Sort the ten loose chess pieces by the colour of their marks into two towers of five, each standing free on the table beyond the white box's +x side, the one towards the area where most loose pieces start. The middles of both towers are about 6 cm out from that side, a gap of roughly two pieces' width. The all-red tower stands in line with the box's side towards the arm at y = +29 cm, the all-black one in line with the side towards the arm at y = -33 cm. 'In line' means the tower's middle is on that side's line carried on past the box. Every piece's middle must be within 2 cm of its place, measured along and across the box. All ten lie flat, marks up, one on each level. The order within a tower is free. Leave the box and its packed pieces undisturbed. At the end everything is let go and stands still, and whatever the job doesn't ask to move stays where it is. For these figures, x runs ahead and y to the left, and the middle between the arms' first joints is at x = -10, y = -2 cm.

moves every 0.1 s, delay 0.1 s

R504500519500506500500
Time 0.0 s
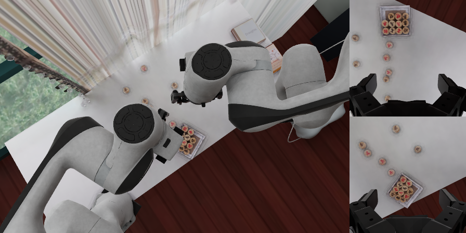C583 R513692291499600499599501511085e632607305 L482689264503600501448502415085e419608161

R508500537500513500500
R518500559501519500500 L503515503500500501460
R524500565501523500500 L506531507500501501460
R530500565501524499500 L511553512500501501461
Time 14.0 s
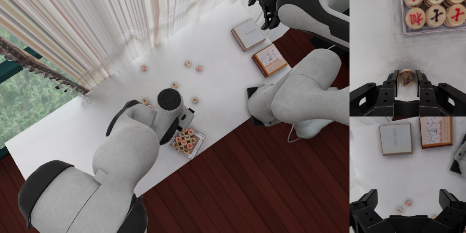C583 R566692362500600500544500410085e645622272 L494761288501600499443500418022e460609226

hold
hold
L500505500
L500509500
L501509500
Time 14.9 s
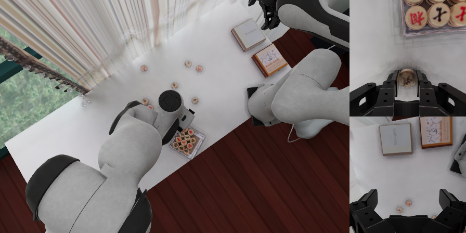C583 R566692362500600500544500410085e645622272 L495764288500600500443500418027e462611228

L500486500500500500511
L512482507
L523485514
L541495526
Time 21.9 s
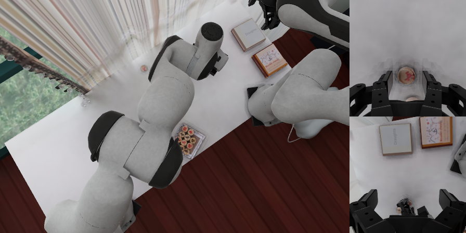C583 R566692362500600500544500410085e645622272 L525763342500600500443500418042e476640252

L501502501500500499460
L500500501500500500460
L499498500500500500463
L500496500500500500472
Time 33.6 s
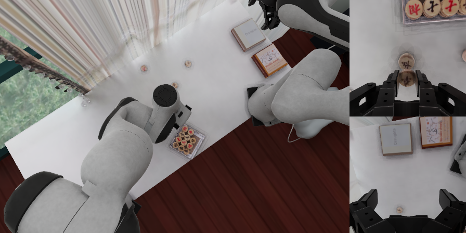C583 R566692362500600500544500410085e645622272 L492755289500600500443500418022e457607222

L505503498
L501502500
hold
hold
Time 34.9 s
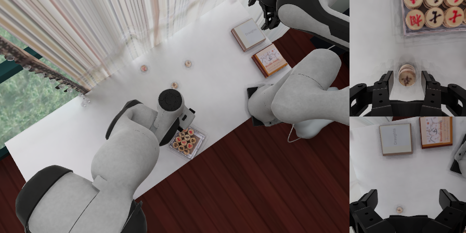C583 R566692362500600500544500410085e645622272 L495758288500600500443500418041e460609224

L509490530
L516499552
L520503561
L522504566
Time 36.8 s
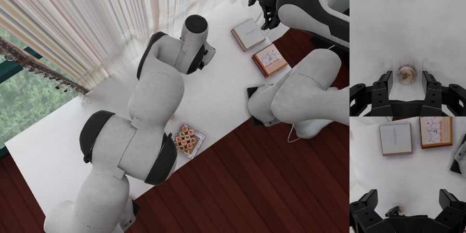C583 R566692362500600500544500410085e645622272 L513761347500600500443500418042e473639253

L499511502
L501509502
L501504501500500500460
L501501501500500500460
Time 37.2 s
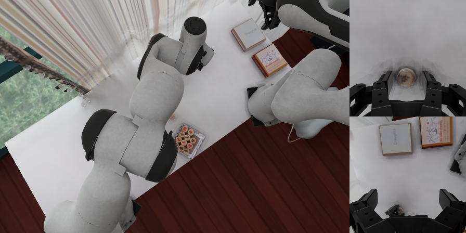C583 R566692362500600500544500410085e645622272 L513764347500600500443500418040e473640254

L500498501500500500463
L500496500500500500472
L496488486500500500478
L491480472500500500478
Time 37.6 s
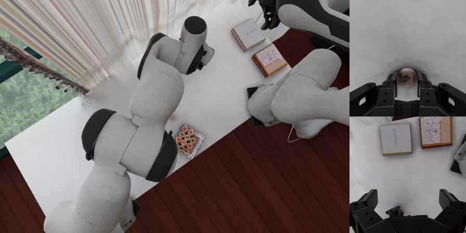C583 R566692362500600500544500410085e645622272 L513764347500600500443500418023e473638253

L484477450501500500478
L480480439
L477488432
L477490435
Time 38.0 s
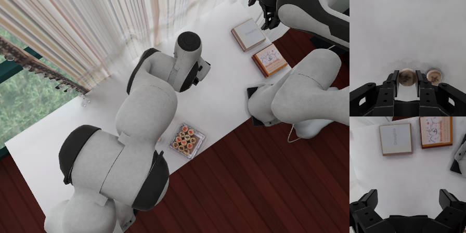C583 R566692362500600500544500410085e645622272 L507755327500600499443500418023e468623242

L477493436
L478496435
L481499443
L484501453
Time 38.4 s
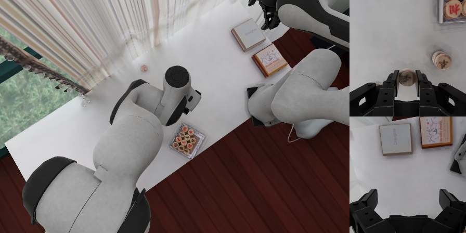C583 R566692362500600500544500410085e645622272 L498753300500600499443500418023e461610227

L489502471
L493502482
L498500494
hold
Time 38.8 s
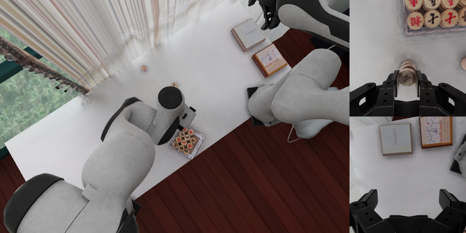C583 R566692362500600500544500410085e645622272 L495754288500600500443500418023e457606220

hold
hold
hold
L500504500
L500509500
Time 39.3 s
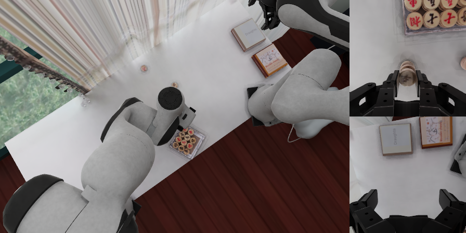C583 R566692362500600500544500410085e645622272 L494754288500600500443500418023e457606220

L500510500
L500508501
L501503501500500499520
L501501501499500499520
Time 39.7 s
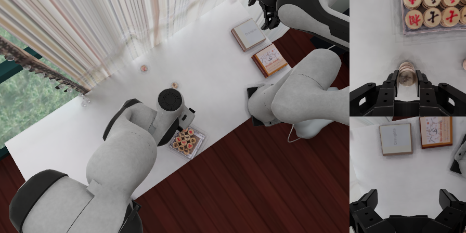C583 R566692362500600500544500410085e645622272 L494756288500600500443500418023e458607222

L501494500499500500520
L501487500500501500511
L503486517
L503491532
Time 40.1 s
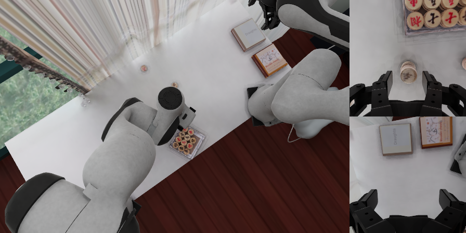C583 R566692362500600500544500410085e645622272 L495753289501600501443501418043e458607222

L505505555
L508513566
L508519560
L507519548
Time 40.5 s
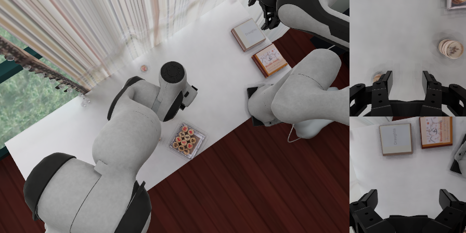C583 R566692362500600500544500410085e645622272 L496755311500600501443501418042e462613231

L506514528
L505511517
L502505505
L501502501
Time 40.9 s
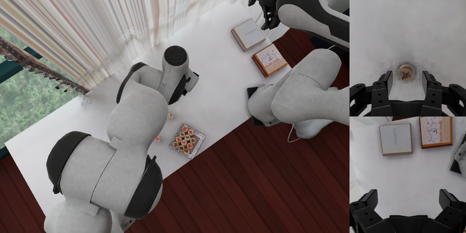C583 R566692362500600500544500410085e645622272 L498760322500600501443500418042e466621241

hold
hold
L501505500
L501510500
L501512500
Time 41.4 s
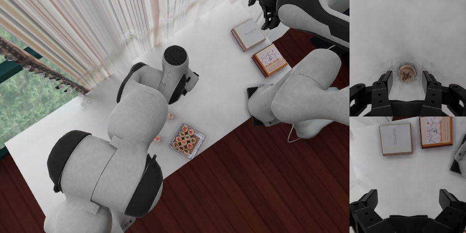C583 R566692362500600500544500410085e645622272 L498761322500600500443500418042e466621241

L501510501
L501505501500500500460
L500502501500500500460
L500499501500500500462
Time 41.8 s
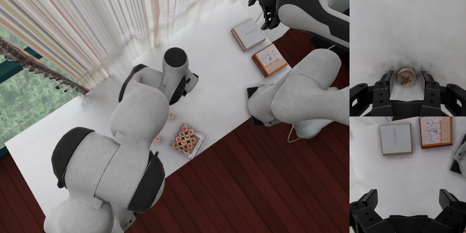C583 R566692362500600500544500410085e645622272 L498764322500600500443500418033e466623243

L500497501500500500472
L499487493500500500478
L498478484500500500478
L496472466500500500478
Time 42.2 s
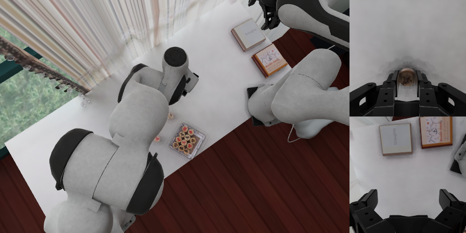C583 R566692362500600500544500410085e645622272 L498761321500600500443500418022e465620240

L494473455
L492482448
L492487450
L493496456
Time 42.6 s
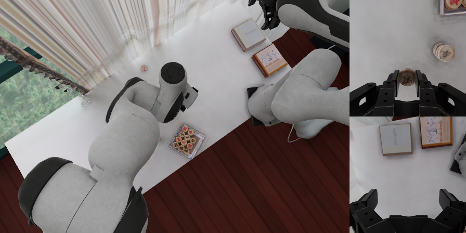C583 R566692362500600500544500410085e645622272 L496751302501600500443500418022e459610227

L495499462
L497502476
L498503485
L499502496
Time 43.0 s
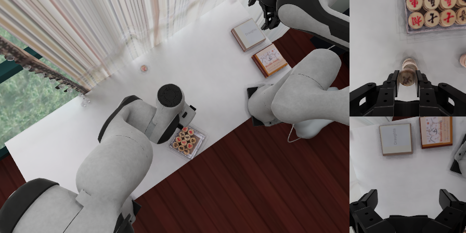C583 R566692362500600500544500410085e645622272 L494751289500600500443500418022e456605219

hold
hold
hold
hold
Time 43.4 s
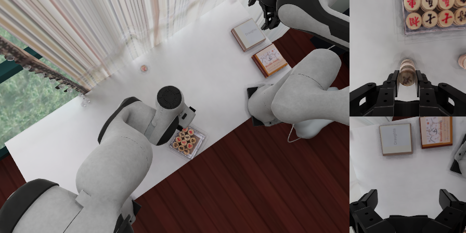C583 R566692362500600500544500410085e645622272 L494751288500600500443500418022e456605218

L500504500
L500509500
L500510500
L500508500
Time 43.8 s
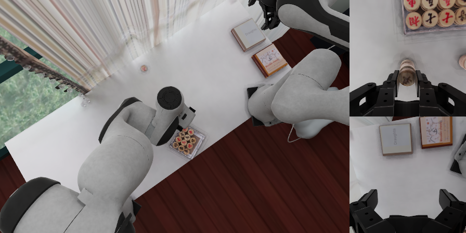C583 R566692362500600500544500410085e645622272 L494753288500600500443500418022e456606219

L501503501500500500520
L501501501500500500520
L501494500499500500520
L500487500499500500511
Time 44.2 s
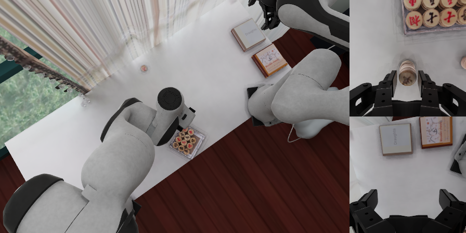C583 R566692362500600500544500410085e645622272 L494754288500600500443500418035e457606220

L492486514
L483491528
L471502548
L469506556
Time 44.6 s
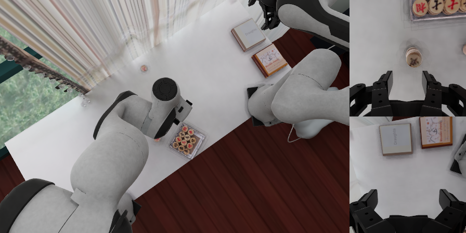C583 R566692362500600500544500410085e645622272 L489749296500600500443500418042e455606221

L469509560
L470510558
L471513557
L471516557
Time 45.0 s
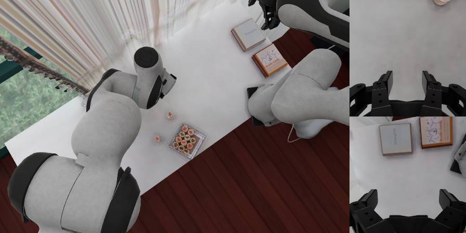C583 R566692362500600500544500410085e645622272 L475752320500600500443500418042e456613234

L475518549
L479517541
L489512525
L494508516
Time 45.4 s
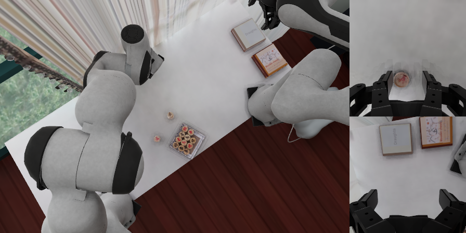C583 R566692362500600500544500410085e645622272 L465759339500600500443500418042e455623247

L499504505
L500502502
hold
hold
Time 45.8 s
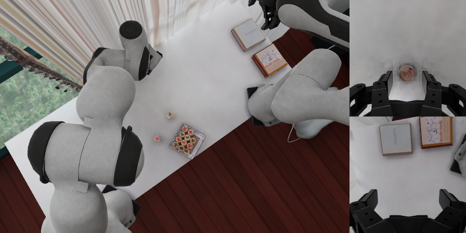C583 R566692362500600500544500410085e645622272 L464760342500600500443500418042e455625250

hold
hold
hold
hold
hold
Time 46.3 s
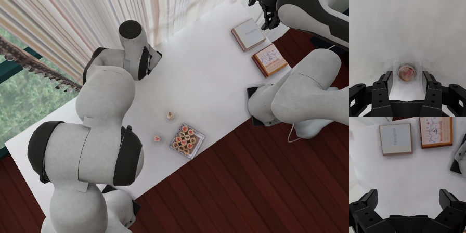C583 R566692362500600500544500410085e645622272 L464760342500600500443500418042e455626250

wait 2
L500505500
L500510501
L500511502
L500509502
L500503500501500500460
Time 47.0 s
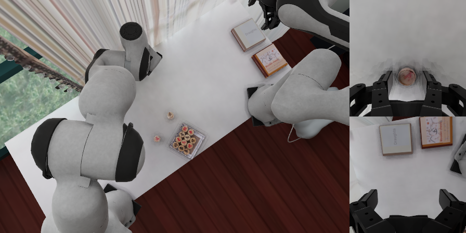C583 R566692362500600500544500410085e645622272 L464764342500600499443499418042e455627252

L500501500501500500460
L500498500500500500463
L500495500500500500472
L503487487500500500478
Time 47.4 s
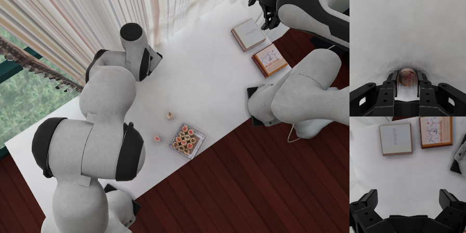C583 R566692362500600500544500410085e645622272 L464764342500600500443500418023e455627251

L505481474500500500478
L508478454500499500478
L509479446
L510485439
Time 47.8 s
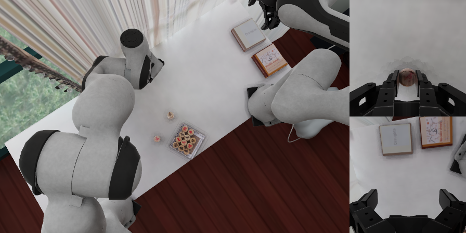C583 R566692362500600500544500410085e645622272 L467757330501600499443500418023e454619243

L511487440
L510490441
L509491441
L509493440
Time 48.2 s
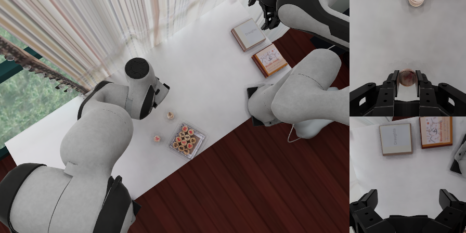C583 R566692362500600500544500410085e645622272 L472752305501600499443500418023e452608227

L511494440
L511496440
L511497440
L509500448
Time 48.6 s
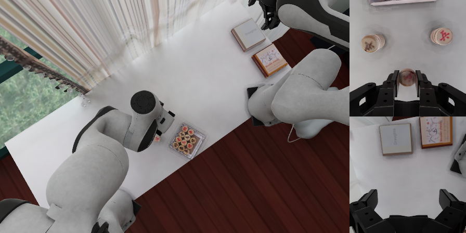C583 R566692362500600500544500410085e645622272 L477750280500600499443499418023e447602212

L508501457
L506502473
L504501482
L501500493
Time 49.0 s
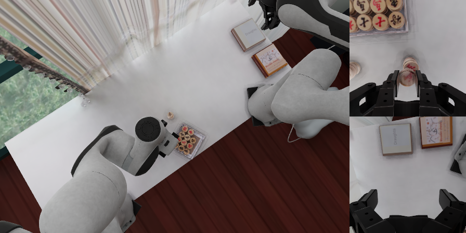C583 R566692362500600500544500410085e645622272 L480751265500600499443500418023e444600203

L500500497
hold
hold
L500504499
L500508499
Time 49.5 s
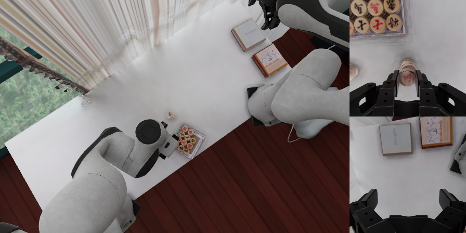C583 R566692362500600500544500410085e645622272 L480751264501600500443500418023e444600203

L500509499
L501507500
L501502500500500500520
L501501500500500500520
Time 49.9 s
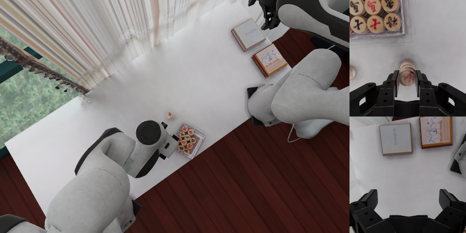C583 R566692362500600500544500410085e645622272 L480754263500600500443500418023e446600205

L500493499500500500520
L500484499500500500511
L500470502500500500540
L499462504500500500540
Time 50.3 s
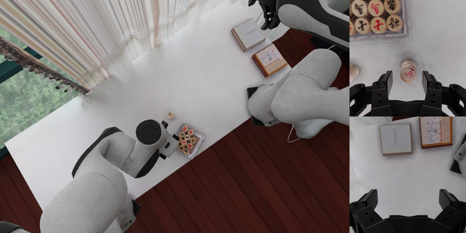C583 R566692362500600500544500410085e645622272 L481750264501600500443500418044e443600201

L499457515500500501539
L500454524500500501530
L501458531499500501521
L501463530499500500512
